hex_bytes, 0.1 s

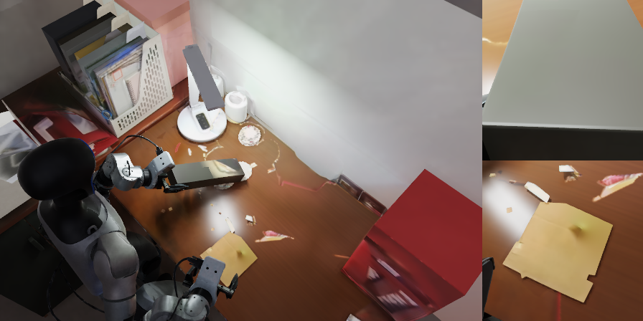R -58 969 313, 29 58 77, 92 6 -39, 82. L -186 1037 614, 74 58 35, 43 0 -90, 69. Camera 1154, 0 84 55, 100 0 0

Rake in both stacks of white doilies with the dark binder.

8008008008008008000008038017FD80481A80234C
